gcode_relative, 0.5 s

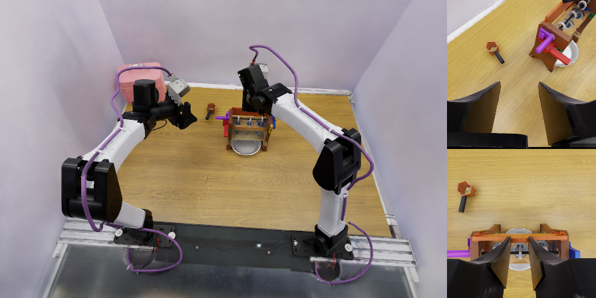R 453 -45 194, 76 1 -65, 2 -100 0, 28. L 389 181 203, 63 -68 -38, -73 -68 0, 58. Camera -171 36 843, 54 2 -84, 6 -100 2

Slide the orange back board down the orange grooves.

T1 G91 G1 X-3.0 Y-0.6 Z-17.9 A-0.6 B1.4 C0.4 S0.0
T2 G91 G1 X0.0 Y0.0 Z0.0 A0.0 B0.0 C0.0 S58.1
